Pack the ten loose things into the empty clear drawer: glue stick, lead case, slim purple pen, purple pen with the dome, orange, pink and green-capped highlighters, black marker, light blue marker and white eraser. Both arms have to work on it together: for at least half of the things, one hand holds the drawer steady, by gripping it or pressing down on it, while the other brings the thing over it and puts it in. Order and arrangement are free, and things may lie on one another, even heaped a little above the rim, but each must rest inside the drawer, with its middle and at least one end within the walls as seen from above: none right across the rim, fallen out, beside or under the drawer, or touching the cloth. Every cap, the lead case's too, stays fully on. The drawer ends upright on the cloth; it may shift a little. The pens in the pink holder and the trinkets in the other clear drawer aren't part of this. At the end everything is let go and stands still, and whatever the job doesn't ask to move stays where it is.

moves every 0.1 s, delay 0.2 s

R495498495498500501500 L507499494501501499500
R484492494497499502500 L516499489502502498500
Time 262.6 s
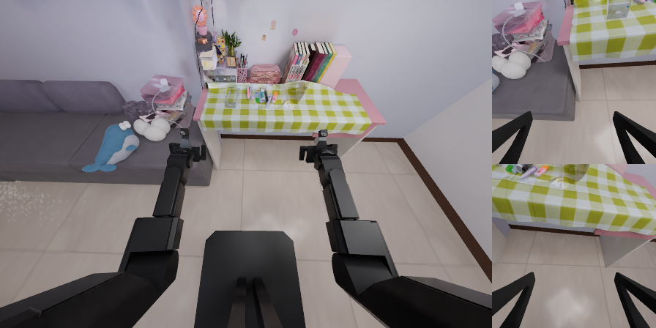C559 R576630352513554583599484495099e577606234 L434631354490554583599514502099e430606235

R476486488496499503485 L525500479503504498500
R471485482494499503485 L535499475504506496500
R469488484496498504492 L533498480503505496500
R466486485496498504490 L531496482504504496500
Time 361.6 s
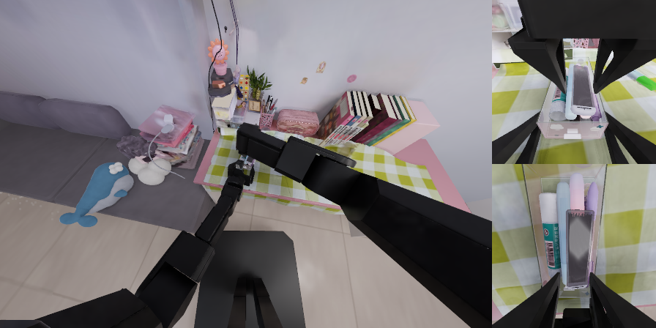C559 R503635339501600505595501470036e559573296 L500640335531525592595500468071e445607229

R540490520504497497500
R534493516503492499500
R535493516502492499500
R546494519502495498500
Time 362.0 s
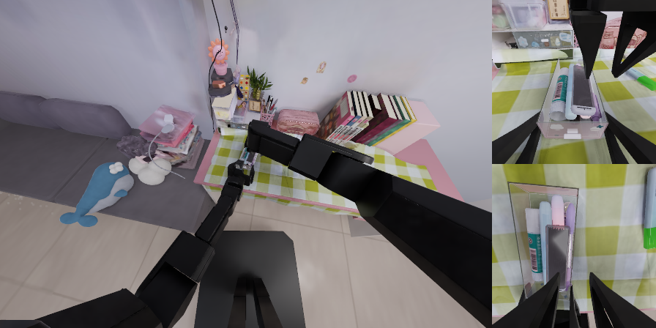C559 R514633343501600509598501480036e569571297 L500640335531525592595500468071e445607229

R545493520503494498500
R540492518503494498500
R541492518502495498500e531482502
R540492519502494499500e530481502
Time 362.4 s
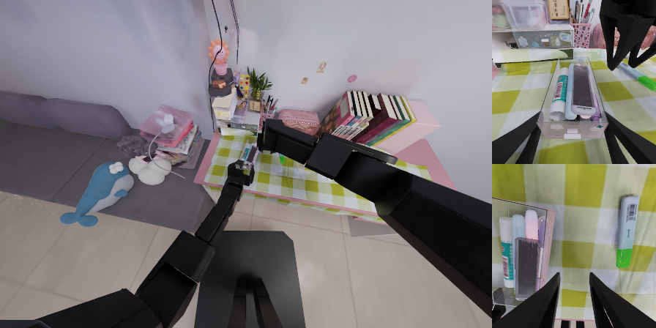C559 R528634347502600509599499489036e580568296 L500640335531525592595500468071e445607229

R541492520503495498500
R538497516502499498500
R531499514
R526499513502502499500
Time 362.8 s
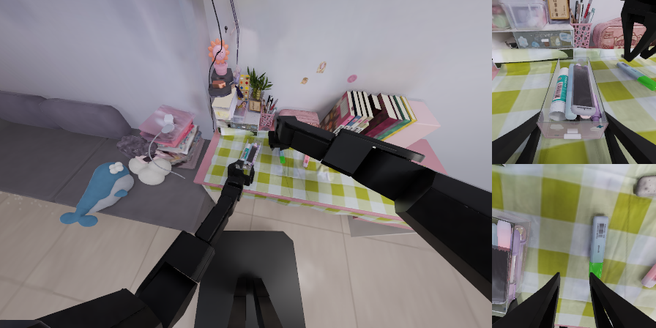C559 R539634351501600510600500499036e588565295 L500640335531525592595500468071e445607229

R520501510501503499500
R514504506
R509505505
R506504505500502501500
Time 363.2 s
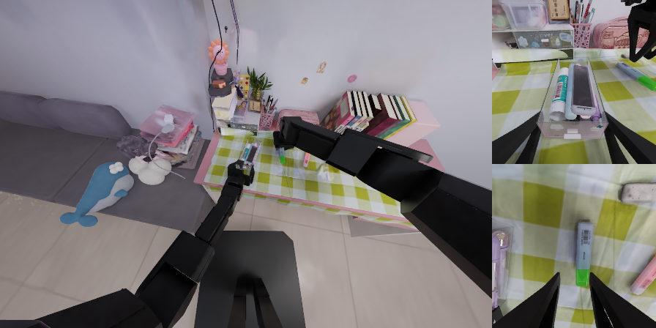C559 R543636353502599510600498498036e590564295 L500640335531525592595500468071e445607229

R506504505
R507505504
R505507501499502501500
R503506500
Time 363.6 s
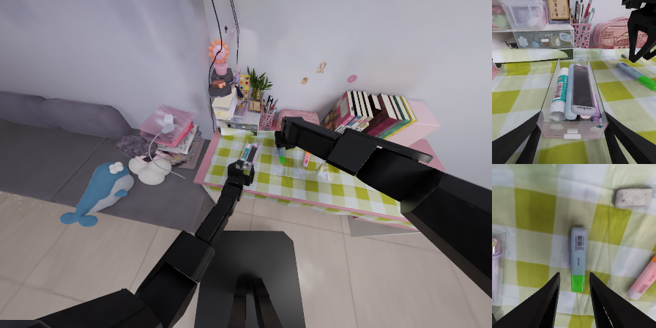C559 R545637354502599511600498497036e590564294 L500640335531525592595500468071e445607229

R502503501
hold
hold
hold
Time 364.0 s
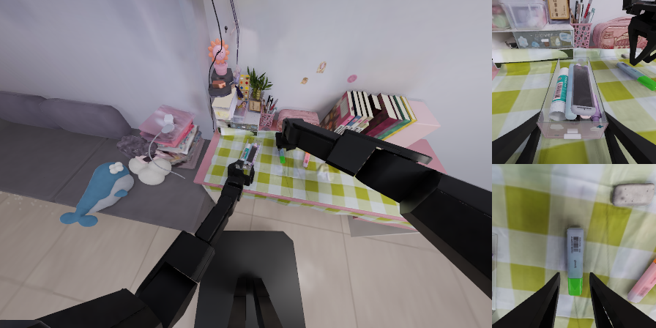C559 R546639354502599510600499497036e590565294 L500640335531525592595500468071e445607229

hold
hold
hold
hold
